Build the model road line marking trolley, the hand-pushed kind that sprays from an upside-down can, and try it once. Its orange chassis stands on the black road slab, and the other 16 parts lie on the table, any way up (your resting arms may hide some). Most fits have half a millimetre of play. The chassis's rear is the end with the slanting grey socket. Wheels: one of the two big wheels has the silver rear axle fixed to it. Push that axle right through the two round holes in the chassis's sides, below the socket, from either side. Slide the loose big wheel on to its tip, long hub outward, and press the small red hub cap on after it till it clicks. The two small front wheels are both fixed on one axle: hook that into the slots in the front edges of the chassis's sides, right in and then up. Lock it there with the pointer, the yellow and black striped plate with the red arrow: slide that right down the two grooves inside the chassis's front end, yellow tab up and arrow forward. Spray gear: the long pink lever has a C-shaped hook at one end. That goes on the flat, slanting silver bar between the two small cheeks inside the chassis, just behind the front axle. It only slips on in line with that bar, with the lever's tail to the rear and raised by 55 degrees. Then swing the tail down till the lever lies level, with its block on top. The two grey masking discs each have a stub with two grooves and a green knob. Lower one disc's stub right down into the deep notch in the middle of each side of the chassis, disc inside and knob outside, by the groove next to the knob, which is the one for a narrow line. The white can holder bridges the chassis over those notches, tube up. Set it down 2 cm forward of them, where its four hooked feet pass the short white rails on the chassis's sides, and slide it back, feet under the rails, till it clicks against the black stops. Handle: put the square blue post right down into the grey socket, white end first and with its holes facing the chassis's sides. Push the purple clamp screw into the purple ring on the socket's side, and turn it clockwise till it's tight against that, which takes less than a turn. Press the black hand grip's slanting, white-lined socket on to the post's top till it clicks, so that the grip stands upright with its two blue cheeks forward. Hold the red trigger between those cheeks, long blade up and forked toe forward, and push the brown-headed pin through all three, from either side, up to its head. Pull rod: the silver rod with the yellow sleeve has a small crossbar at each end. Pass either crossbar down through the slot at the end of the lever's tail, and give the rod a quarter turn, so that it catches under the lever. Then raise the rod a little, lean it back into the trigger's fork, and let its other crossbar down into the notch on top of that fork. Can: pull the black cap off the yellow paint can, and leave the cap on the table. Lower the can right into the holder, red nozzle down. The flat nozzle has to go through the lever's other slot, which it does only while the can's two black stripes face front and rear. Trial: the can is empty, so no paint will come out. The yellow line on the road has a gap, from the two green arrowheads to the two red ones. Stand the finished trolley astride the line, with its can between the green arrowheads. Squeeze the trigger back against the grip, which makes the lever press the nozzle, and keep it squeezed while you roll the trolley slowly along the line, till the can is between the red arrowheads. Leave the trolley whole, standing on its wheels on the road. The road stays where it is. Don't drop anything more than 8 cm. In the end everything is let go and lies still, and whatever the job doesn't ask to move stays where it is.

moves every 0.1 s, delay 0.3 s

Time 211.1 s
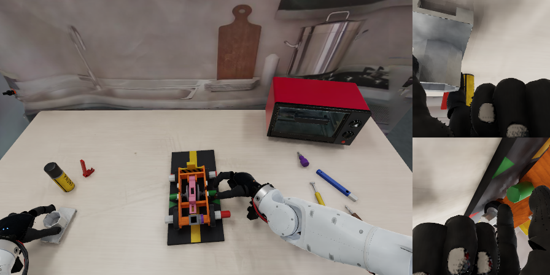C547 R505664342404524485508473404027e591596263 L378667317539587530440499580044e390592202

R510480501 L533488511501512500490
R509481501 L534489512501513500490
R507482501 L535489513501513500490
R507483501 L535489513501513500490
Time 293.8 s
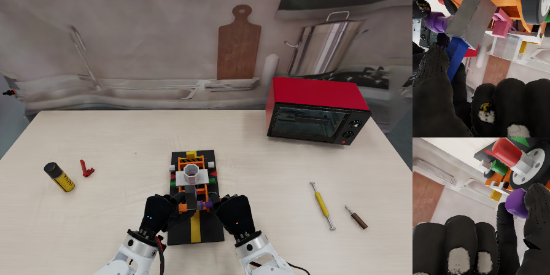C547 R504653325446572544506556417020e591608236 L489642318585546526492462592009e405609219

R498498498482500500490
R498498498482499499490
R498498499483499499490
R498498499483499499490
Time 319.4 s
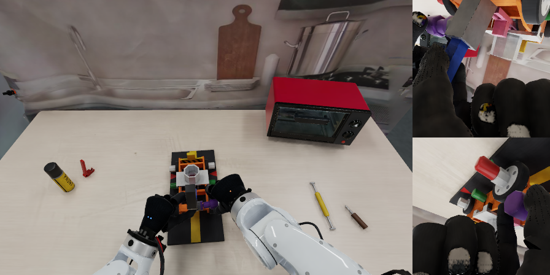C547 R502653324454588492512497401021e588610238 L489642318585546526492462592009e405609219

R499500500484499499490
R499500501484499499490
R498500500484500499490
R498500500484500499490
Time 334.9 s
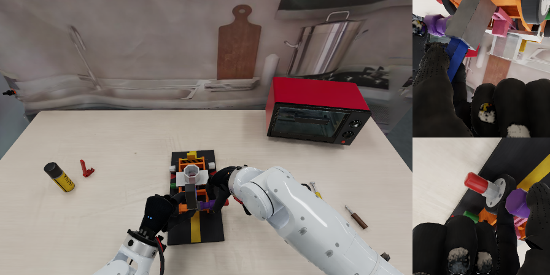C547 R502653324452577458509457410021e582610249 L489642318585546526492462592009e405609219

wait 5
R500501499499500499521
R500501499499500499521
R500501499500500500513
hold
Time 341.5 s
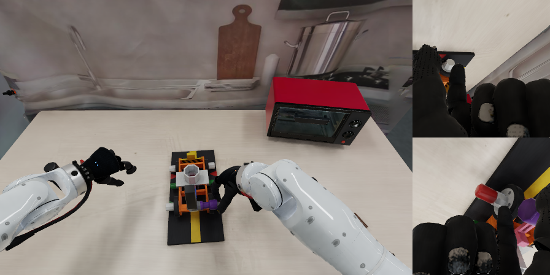C547 R507653325452575454509453412034e584609250 L434645343517598509540485590019e379582237

L473502517499504514500
L478501515500502511500
L478502515500502511500
L474505516499503515500
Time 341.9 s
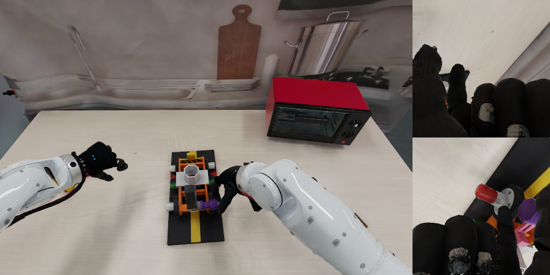C547 R507653325452575454509453412034e584609250 L423647349498600507547494588019e380582241

L478502515499502511500
L479502515499502511500
L473504517499503515500
L480503514499503511500
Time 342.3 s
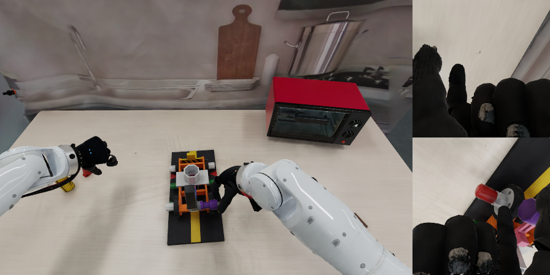C547 R507653325452575454509453412034e584609250 L412648355478597507551505586019e382582248

L482503513499503509500
L480504513499503511500
L481503512500502510500
L487502509500501507500
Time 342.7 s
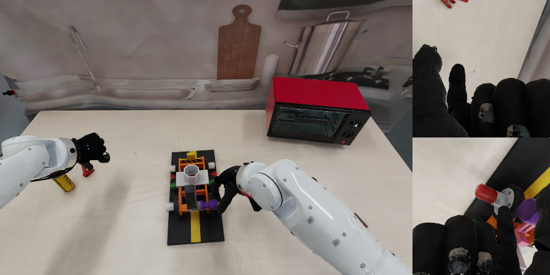C547 R507653325452575454509453412035e584609250 L404650360463593507553515584019e384581253

L490504506499501505500
L492504505499501504500
L492504504500501504500
L494504504
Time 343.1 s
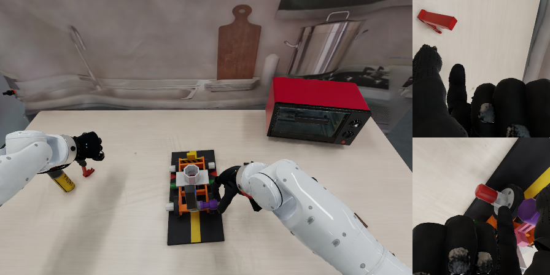C547 R507653325452575454509453412035e584609250 L397651364452587508553522582019e386581257

L495503504500500502500
L495503504500500503500
L496503504
L496503504500501502500
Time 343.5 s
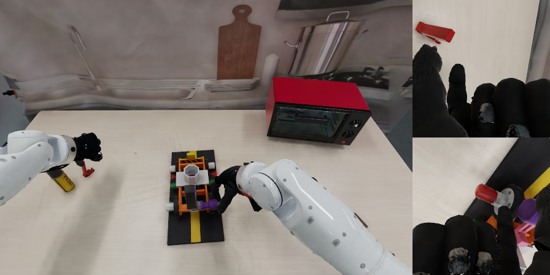C547 R507653325452575454509453412035e584609250 L393653365448585508552525581019e387581259

L497501503
hold
hold
L501499501
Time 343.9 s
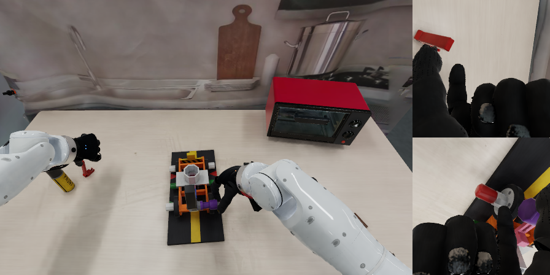C547 R507653325452575454509453412035e584609250 L391655366445583508552527581019e388581260

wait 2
L497505501
L495510502
L493511500
L494509500
L494507500
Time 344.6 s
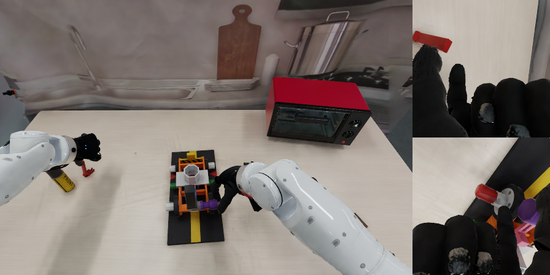C547 R507653325452575454509453412035e584609250 L390656367445583509553526581019e388581261

L495506500
L495506500
L496506501
L496506500
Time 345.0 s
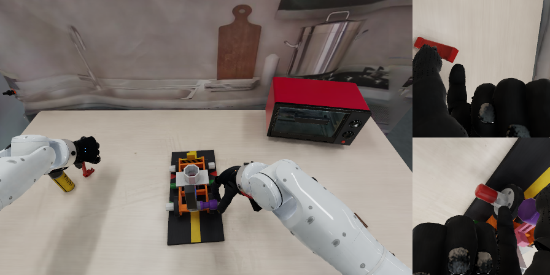C547 R507653325452575454509453412035e584609250 L388659367445583508552526581019e390582262

L497503500
L498502500500500501482
L500500500500500500482
hold
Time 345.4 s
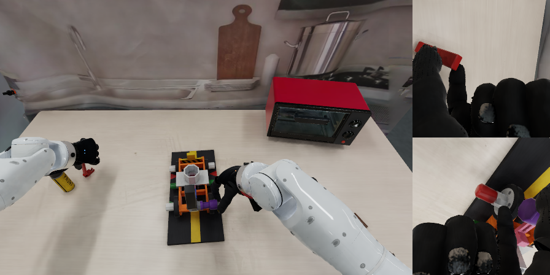C547 R507653325452575454509453412035e584609250 L387661368445583508552526581019e390583263

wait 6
L501491499500497500500
L503481499500495500500
L515484497500489500500
L525493493500483500500
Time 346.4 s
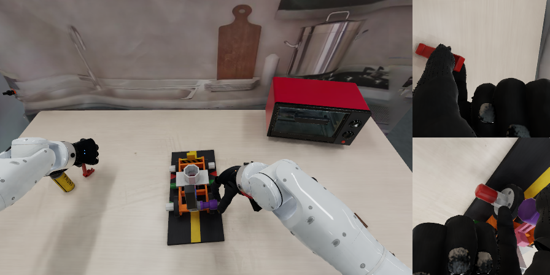C547 R507653325452575454509453412035e584609250 L387661367445583507551527581003e390583263

L533499491500483500500
L533498492501483499500
L532498492501482499500
L531499492501482499500
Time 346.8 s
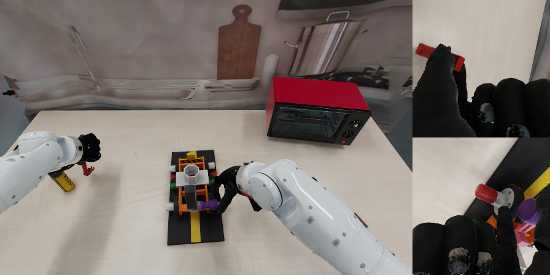C547 R507653325452575454509453412035e584609250 L394656365444582494531528591003e391586259

L532499492501482499500
L531499492501482499500
L531499492500482499500
L531500492500482499500
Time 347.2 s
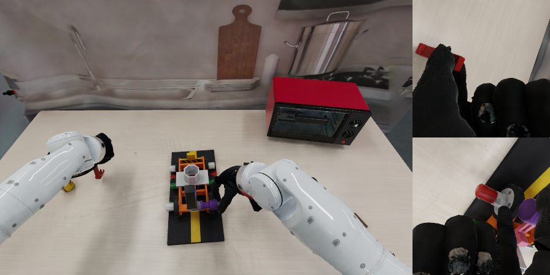C547 R507653325452575454509453412035e584609250 L404655362447583481508527596003e396592259

L531500493501482499500
L530499493501481499500
L528499493500481499500
L527499493500482500500
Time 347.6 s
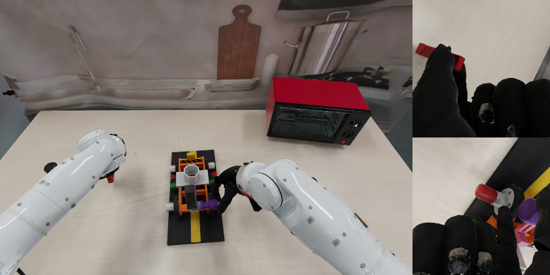C547 R507653325452575454509453412035e584609250 L415655358454583468481526595003e406598262

L517500496500489500500
L516502497500491500500
L514501496500489500500
L518501496500490499500
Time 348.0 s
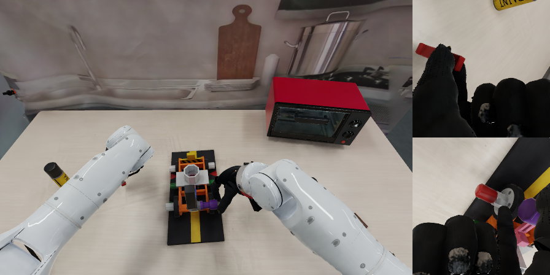C547 R507653325452575454509453412035e584609250 L426654355464583458458526587003e417601267

L511501497500493500500
L508504498500495500500
L506506499500496500500
L506506498500496500500
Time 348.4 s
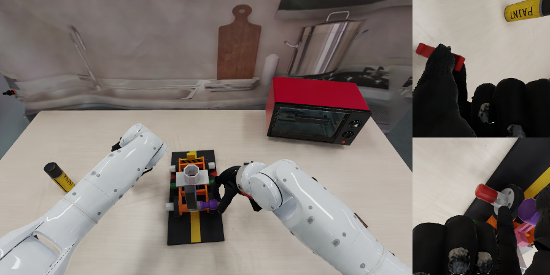C547 R507653325452575454509453412035e584609250 L432655353471583453445526580003e423602270

L506506498500496501500
L506506499500496501500
L506506499500496500500
L504504499
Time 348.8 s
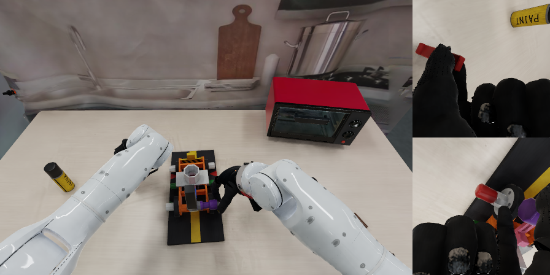C547 R507653325452575454509453412035e584609250 L433657352474584452441526577003e426602271

L502501499
hold
hold
hold
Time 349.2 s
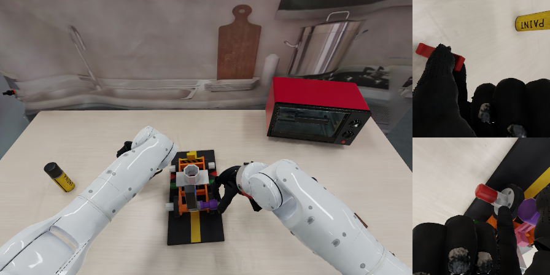C547 R507653325452575454509453412035e584609250 L435659352476583450438526574003e428602271

L501503500
L502506500501501502500
L502506499
L502507498
L501508499500500502500
L501506498
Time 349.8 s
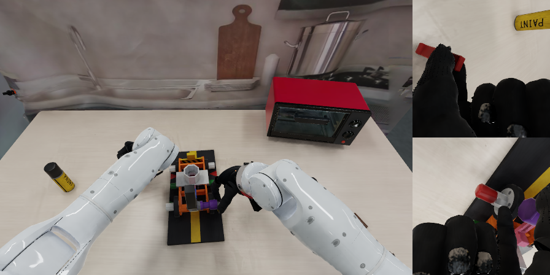C547 R507653325452575454509453412035e584609250 L435660352474584452438524575003e429602271

L501503498
hold
hold
hold
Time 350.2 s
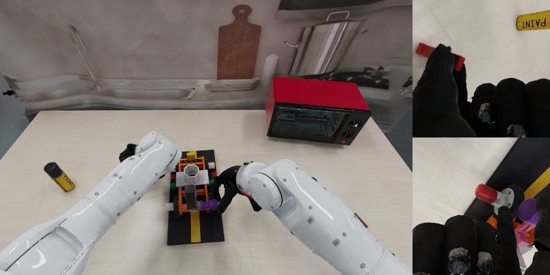C547 R507653325452575454509453412035e584609250 L435661352473583452438523575003e430602271

L500501500500501500518
L500501500500501500518
L500501500500500500510
hold
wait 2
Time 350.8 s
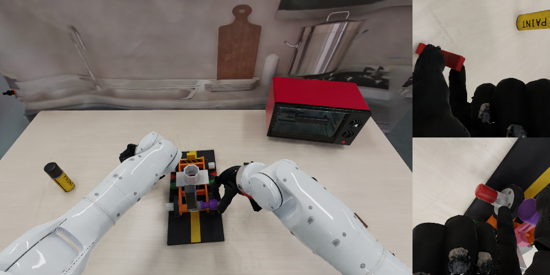C547 R507653325452575454509453412035e584609250 L435662352473583452438523575014e430602271

hold
L501497502
L502494503
L502493504
L503493504
L503493504
L502493504
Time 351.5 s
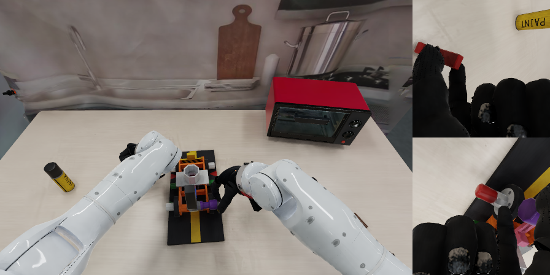C547 R507653325452575454509453412035e584609250 L436661352472583452438523575015e430602272

L501495503
L501498501
hold
hold
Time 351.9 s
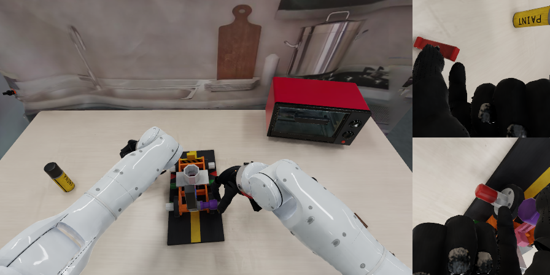C547 R507653325452575454509453412035e584609250 L436658354472583452438523575015e430601273

hold
L502494503500503498500
L503489506501507497500
L500489505503512495500
L499494500502516493500
L497496498502517493510
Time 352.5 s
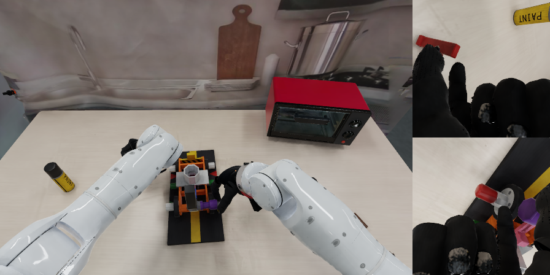C547 R507653325452575454509453412035e584609250 L438657355472584453441524577015e429601272

L497495498503517493510
L497495497503517493505
L497496497503517492500
L497496497503517492500
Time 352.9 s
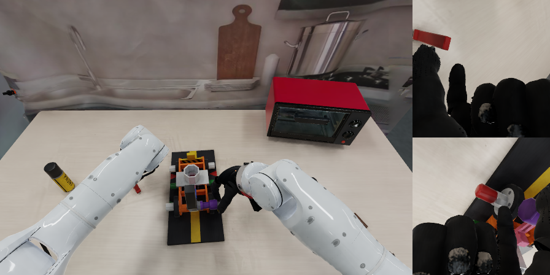C547 R507653325452575454509453412035e584609250 L438654355471588462463526589022e420603267

L496495497503516493500
L496495497503516493500
L496496497503517493500
L495496497503517494500
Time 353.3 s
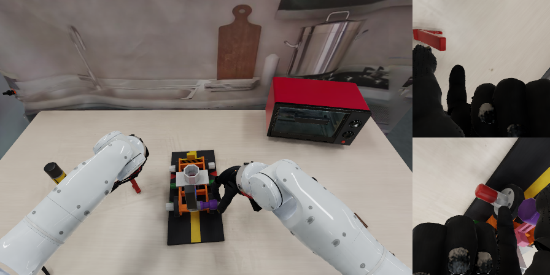C547 R507653325452575454509453412035e584609250 L437653354473592472490526596024e408602259

L496496497503516494500
L496496497502516493500
L495497496502517493500
L493497497502516493500
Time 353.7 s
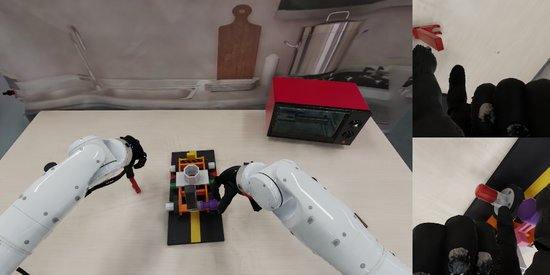C547 R507653325452575454509453412035e584609250 L437651353478596484520520596024e398598253

L494498496502516493500
L494498497502516493500
L493498498502516494500
L494499497502516494500
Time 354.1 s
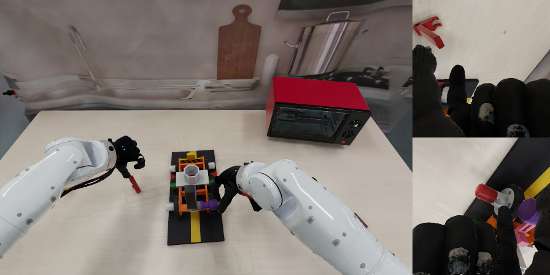C547 R507653325452575454509453412035e584609250 L437650352486599491543514589024e392594251

L494501497502516494500
L495505498502511496500
L495507500501507497500
L498508499500506498500
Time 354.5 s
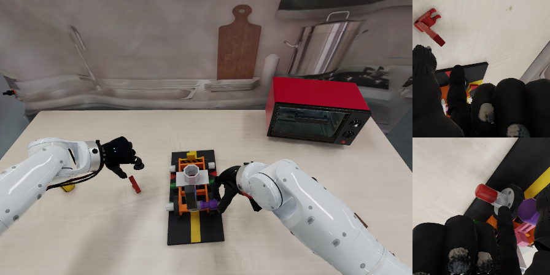C547 R507653325452575454509453412035e584609250 L436648351495600497565505576024e389590251

L498507500500505498500
L500504500
L499502500
hold
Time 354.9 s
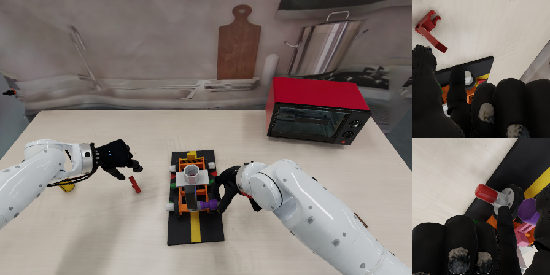C547 R507653325452575454509453412035e584609250 L435651350500600500573501568024e389588253

hold
L501507499
L502513499
L502514498500501501500
L501509499
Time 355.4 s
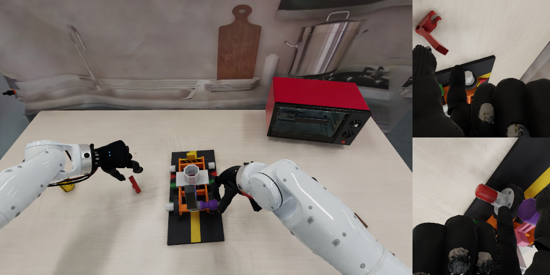C547 R507653325452575454509453412035e584609250 L434652350500600500574500567024e389589254

L500507500
L500506501
L500507500
L500506500
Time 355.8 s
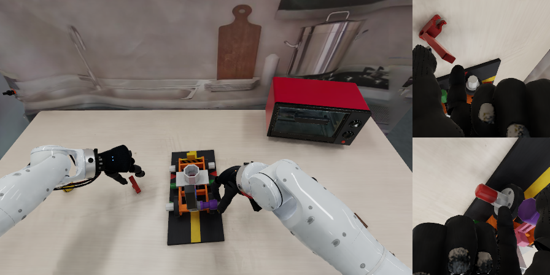C547 R507653325452575454509453412035e584609250 L435656350499600500575501566024e391590255

L500507500
L500507500
L500504500501500500474
L500501501501500500474
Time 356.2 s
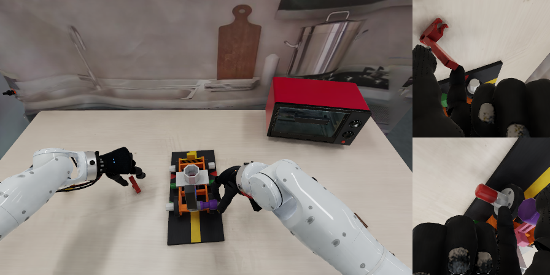C547 R507653325452575454509453412035e584609250 L435659350499600500575501566024e391590255

L500501500500500500494
L500501499500500500494
L500500499500500500494
hold
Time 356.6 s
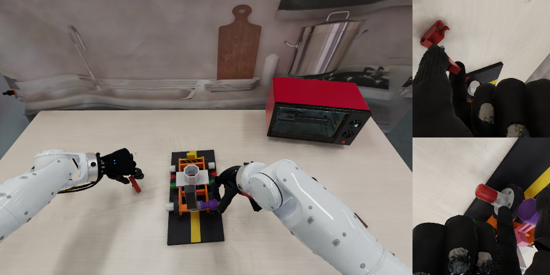C547 R507653325452575454509453412035e584609249 L435660350500600500575500566010e392590255

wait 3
R512500500500502499500 L499489499499499499494
R525500500501504499500 L500478498499498498494
R534502498503508498490 L501470494499497494494
R536503496504510498490 L504469488497496491494
R533503494503509498500 L502473487496496492494
R534503495503510497500 L503472486497496492494
R535503495504511497500 L503471484497495491494
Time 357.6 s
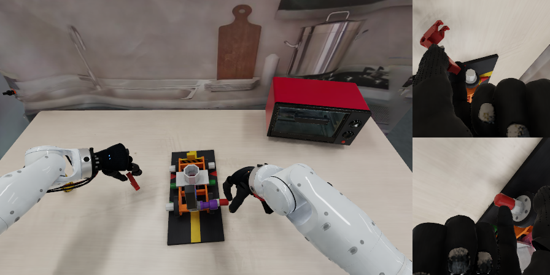C547 R519654324450578462499456410028e590607243 L436650347508600497571497570010e388588251

R536503494504511497500 L504470484497495491494e483482483
R523502495503506498500 L502481491498497495494e488485492
R523502496503506499500 L502483489497498495494
R531502496504509498500 L505476485496496491494
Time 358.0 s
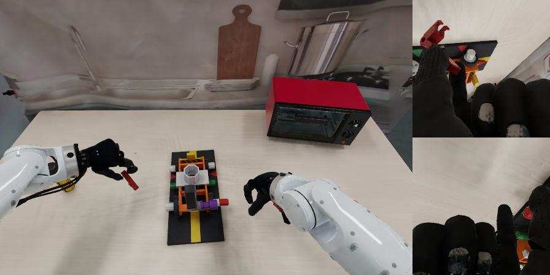C547 R531655323448581472486460409028e597604235 L437640342520598493566492575010e383585245

R537504494503511497500 L502470484497495491494
R522503496502507498500 L502482490498497495494
R523502496502507498500 L502482490498497495494
R531502496504509498500 L504475486497496492494
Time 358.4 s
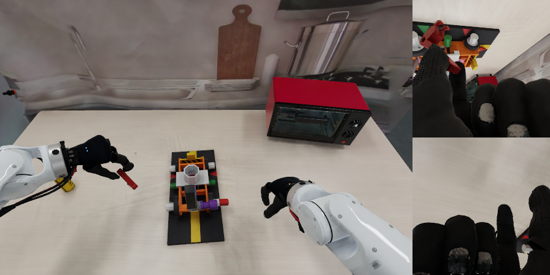C547 R543656321448584483474465410028e601600228 L438630337532594489560488579010e378579240

R537503494504511498500 L503470484497495492494
R523503495502507498500 L502482489498497495494
R523502496502507498500 L502487491498499496494
R530502496504509498500 L503483491498497494494
